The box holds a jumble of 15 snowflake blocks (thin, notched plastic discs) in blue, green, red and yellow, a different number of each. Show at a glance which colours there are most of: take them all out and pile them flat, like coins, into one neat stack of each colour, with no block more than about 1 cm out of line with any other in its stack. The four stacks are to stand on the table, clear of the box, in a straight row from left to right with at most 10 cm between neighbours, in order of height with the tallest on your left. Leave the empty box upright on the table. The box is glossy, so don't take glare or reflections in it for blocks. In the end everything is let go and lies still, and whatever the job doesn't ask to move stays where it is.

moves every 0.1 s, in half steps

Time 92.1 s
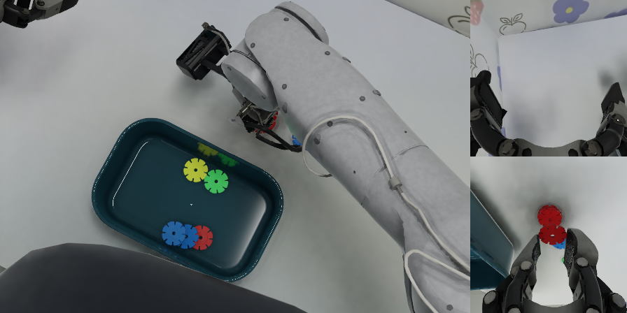C580 R509748312499600500565501576030e548654250 L441700346548557566580502440121e412698234

R496552495
R494538496
R495520498
R495508498
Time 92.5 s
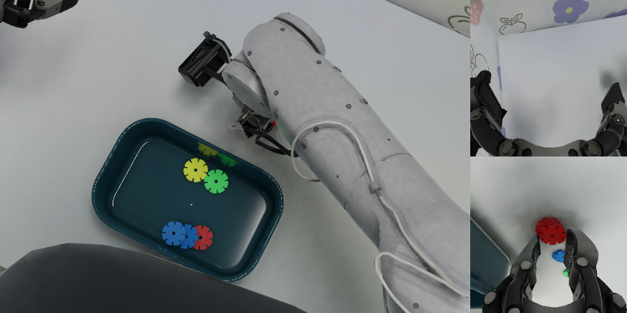C580 R509756312499600500565501576030e543658250 L441700346548557566580502440121e412698234

R495502498
R495502498
R495502498
R495502498
R495502498
R495502498
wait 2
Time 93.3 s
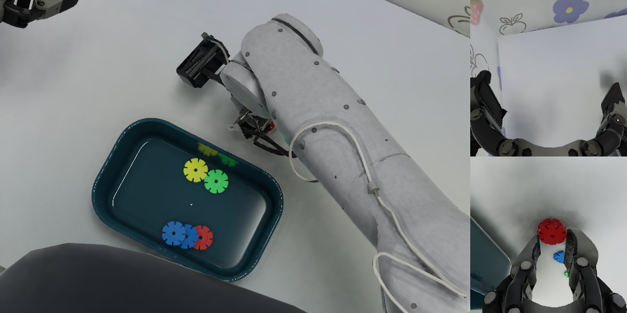C580 R508756311499600499564501576030e543658250 L441700346548557566580502440121e412698234

hold
hold
R500500500500500500514
R500500500500500500507
hold
